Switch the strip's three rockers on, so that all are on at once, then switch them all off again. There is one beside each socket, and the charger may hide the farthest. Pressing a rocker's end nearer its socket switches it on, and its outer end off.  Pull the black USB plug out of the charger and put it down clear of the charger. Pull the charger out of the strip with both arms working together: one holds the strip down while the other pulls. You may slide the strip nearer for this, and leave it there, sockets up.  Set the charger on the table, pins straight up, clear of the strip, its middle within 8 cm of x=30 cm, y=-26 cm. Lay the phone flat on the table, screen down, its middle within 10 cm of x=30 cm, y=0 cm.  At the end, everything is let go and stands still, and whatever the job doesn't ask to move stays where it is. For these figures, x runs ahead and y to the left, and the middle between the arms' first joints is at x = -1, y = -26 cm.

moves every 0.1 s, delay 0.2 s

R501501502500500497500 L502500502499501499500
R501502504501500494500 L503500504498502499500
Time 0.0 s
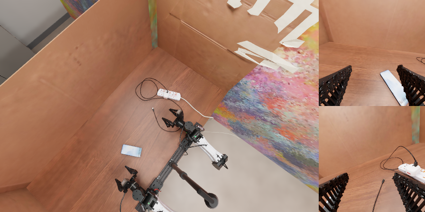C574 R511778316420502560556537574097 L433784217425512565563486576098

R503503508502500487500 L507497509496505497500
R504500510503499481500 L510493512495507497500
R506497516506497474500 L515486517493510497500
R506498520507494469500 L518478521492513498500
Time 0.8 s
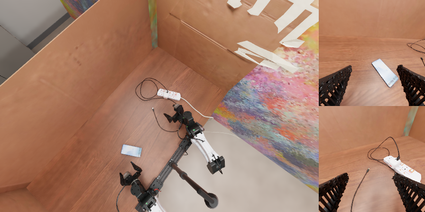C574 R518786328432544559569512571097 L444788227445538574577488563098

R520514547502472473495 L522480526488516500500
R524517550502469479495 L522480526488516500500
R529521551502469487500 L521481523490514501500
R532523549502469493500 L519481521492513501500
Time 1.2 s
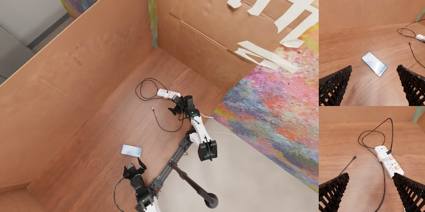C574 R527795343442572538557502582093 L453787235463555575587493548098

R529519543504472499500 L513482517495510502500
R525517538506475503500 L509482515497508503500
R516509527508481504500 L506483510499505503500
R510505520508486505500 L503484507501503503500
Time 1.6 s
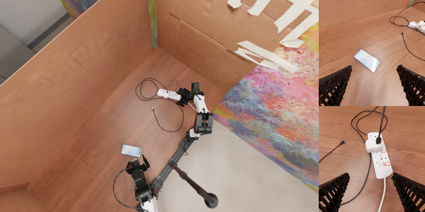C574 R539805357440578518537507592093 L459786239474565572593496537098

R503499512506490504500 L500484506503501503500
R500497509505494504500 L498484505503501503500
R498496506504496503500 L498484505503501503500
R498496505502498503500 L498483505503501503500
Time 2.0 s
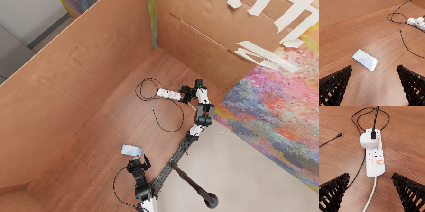C574 R542808360437576515527504596093 L460786240475566571593497535098

R499496505502499503500 L498483505503500503500
R499496505501499503500 L499487503503500503500
R499498503 L499494502
R499499502 L499497501
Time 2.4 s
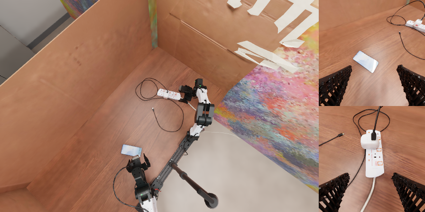C574 R542807361436575515526502597093 L460783241474564572594498535098

L500497501
L500497501
L500498501
hold
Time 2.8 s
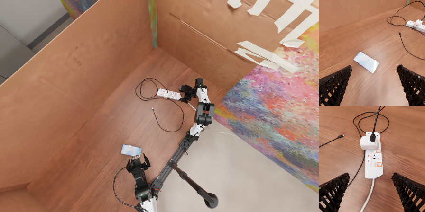C574 R542806362435574515525502597093 L460782241474564572594499535098

hold
R498503501
R495506502501500501500
R488514505
R481520506501500503500
R475529502497500504500
R472534498495500504500
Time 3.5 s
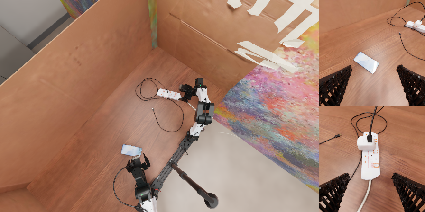C574 R541808366434573519525497597093 L460782241474564573594499535098

R475533496495501503500
R478530494494501502500
R483524493494502502500
R486520493495502501500
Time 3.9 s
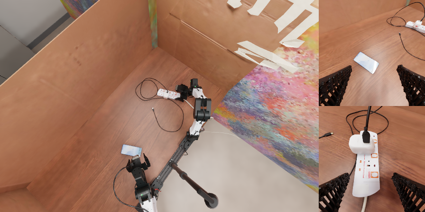C574 R534818368432571519523497597093 L460782241474564573594499535098

R490514491495501501500
R493511491495501501500
R494508492496501500500
R495507492497501500500
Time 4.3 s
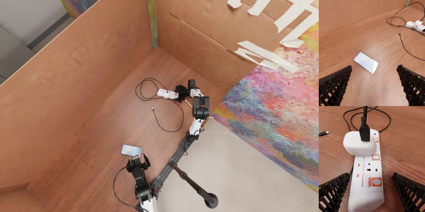C574 R532822368432571518524499597093 L460782241474563573594499535098

R495506492
R495506492
R496504494
R498502497
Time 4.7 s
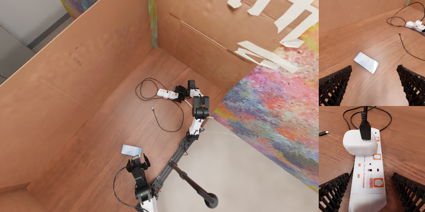C574 R531823367432571517525501597093 L460782241473563573594499535098

hold
hold
hold
hold
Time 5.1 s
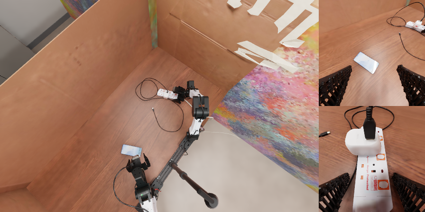C574 R530823366431571516525502597093 L460782241473563573594499535098

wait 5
R500497501500499500460
R500495501500499501460
R500491501501499502480
R500486502501499503489
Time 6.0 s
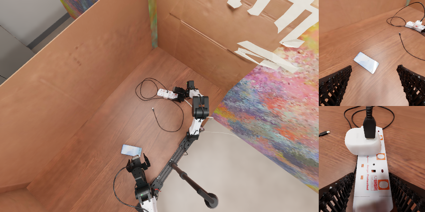C574 R530824366432571516525502597064 L460782241473563573594499535098

R500480502501499504489
R499475502502499505489 L501500500
R499473500504498505490 L505502505501502500500
R498471496506498506490 L509503510502503500500
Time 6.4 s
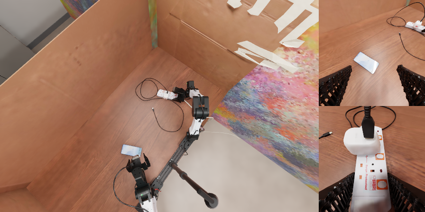C574 R530823364431572513525506597064 L460782241474563573594499535098

R498473486507497506490 L515508517502504500500
R497476474506496506490 L519516520501504499500
R498481467505495505490 L525523527502505499491
R497484464505495505490 L528524532503505499491
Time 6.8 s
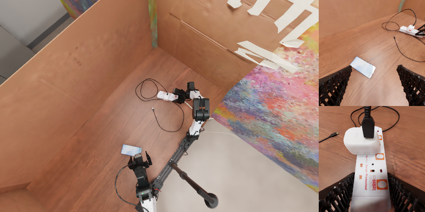C574 R530821358432572512523505597064 L465780248479558579596499527098

R497485463505495504490 L534527538504506500489
R497487463505494504490 L536530541504507500493
R497488464505494504490 L538533542504507501491
R496489463504494504490 L538532543504508501494
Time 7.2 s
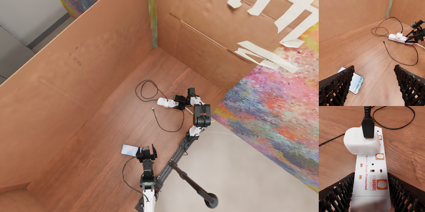C574 R530821343433573510519505598064 L479785264489549587599497514083

R496491467504495504490 L539532544504509502491
R496493471504495504490 L539532544504509502493
R495497481504496505490 L539527546505510503494
R495499488503497505490 L538519550506510503500
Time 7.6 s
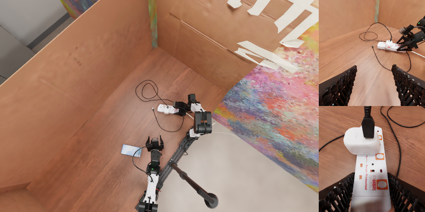C574 R531821331434574508515503599064 L494795280500540592600496502072

R495501494502499506490 L533517548506509503500
R495502496501499505490 L530518546505509503500
R496502497499500505490 L525519541504508503500
R497502497498500504490 L523519538503507502500
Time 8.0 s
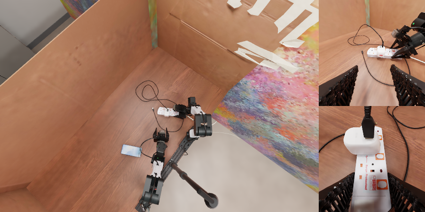C574 R530823328432573509513500599064 L505801296507532594600498494069

R498501497498500503514 L517517531502506502500
R498500496498500503500 L513516526501505501500
R498500496498500503518 L508513520500503501500
R498499498498500503508 L506512517
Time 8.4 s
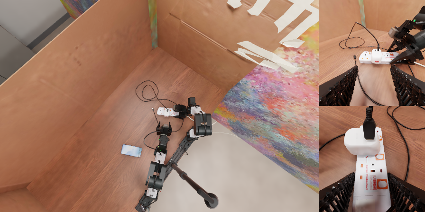C574 R530823328432573509513500599076 L510807307511530595599499489069

R499499498499500503500 L504508513
R499499499 L503508510
R501494499 L502506506
R504491499 L502505504
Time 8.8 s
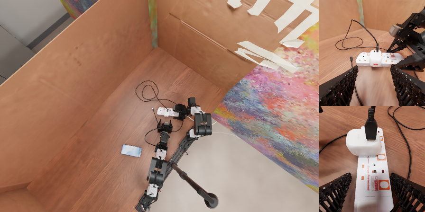C574 R529823327430571508512501599084 L511809311511529595599499489069

R507480502501500501500 L502504504
R507470506504500502500 L502503504
R502461510507501505482 L502503504
R497457512508501508482 L501504502
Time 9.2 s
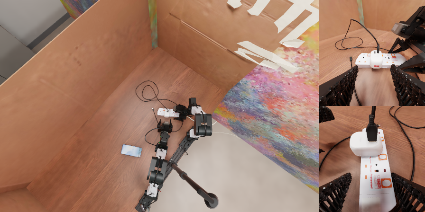C574 R531820324429571504513507599084 L511810311511529595599500489069

R492456512508502511472 L500503501
R488456512507502513481
R488462511506503512483
R489467510504503510491
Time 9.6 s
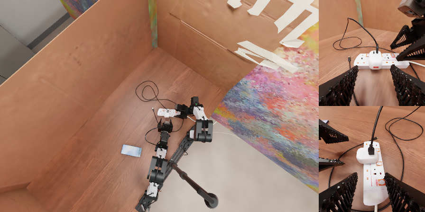C574 R529808325423563508514504599049 L512811311513530595599500487069

R493476508503502507500
R496482507502502504500
R498487506502501502500
R499489506
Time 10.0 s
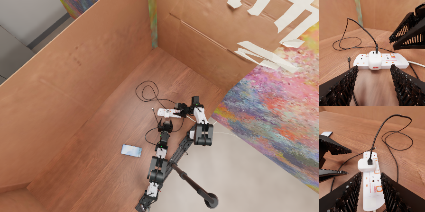C574 R527803327418557512516503599040 L512810312513530595599500487069

R499490506
R500490506
R500492505
R499496503
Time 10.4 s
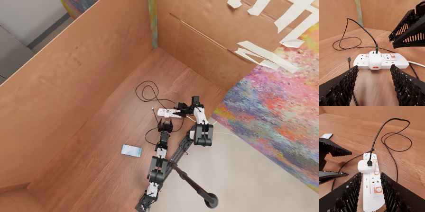C574 R527801328418556513517502599040 L512810312513530595599500487069

hold
hold
hold
R499501500 L500501501
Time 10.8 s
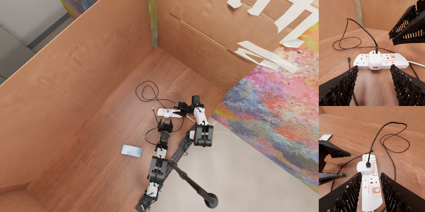C574 R527800328418556513517502599040 L512810312513530595599500487069

R497502499 L501502503
R494505498500499500500 L502504506501499500500
R492508498500498500500 L502505508
R489514495498498500500 L501507511502498500500
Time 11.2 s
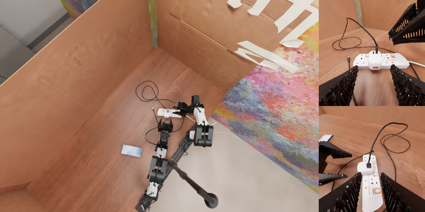C574 R525799328418555513516500599040 L513811313513530595599500487069

R487519492496498499500 L501506514503498500500
R485522491494499499500 L501507516503497500500
R485524491493500499500 L501508516502497501500
R488525492492502498500 L501507515502497501500
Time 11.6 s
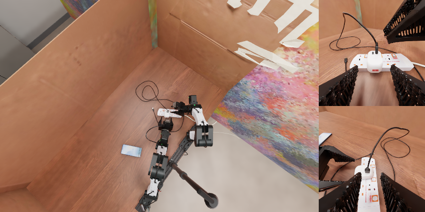C574 R520801329417554512511495599040 L514815317513529595599500487069

R491524492491503497500 L501505514502497501500
R495522493492503497500 L500504511502498501500
R497521493493503497500 L500503509
R499519494494503496500 L500502506
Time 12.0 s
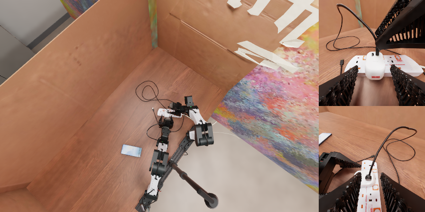C574 R515804329416553510510497599040 L514818322512528595599500488069

R501517493494502496500 L499500504
R503515495495502496500 L499499502
R504515495496502497500 L498499501
R504514495496502497500 L498499501
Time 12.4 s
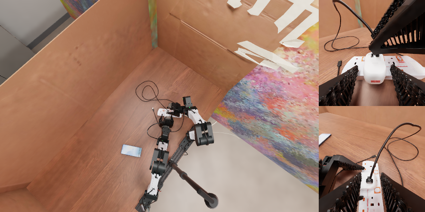C574 R514805329416554510511499599040 L515819323512527596599500488069

R504514495497501497500 L498499501
R504514495497501497500 L498498501
R503511496498501497500 L498499500
R502506498
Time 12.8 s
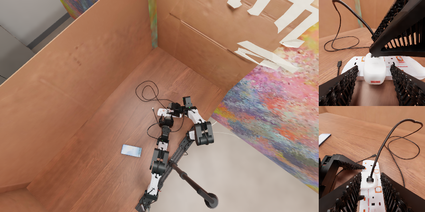C574 R514807328417555509512502599040 L515819323511527596599501488069

R501503499
hold
hold
hold
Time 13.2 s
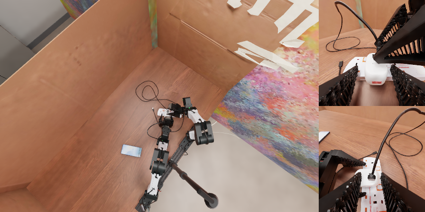C574 R515809327418557510513502599040 L514818323510526596599501489069

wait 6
R500499500500500501467 L501502499499500500460
R500499500500500501467 L501504499499500500460
R500498501500500501485 L501507498499500500479
R499497500500500501493 L499512498498500500483
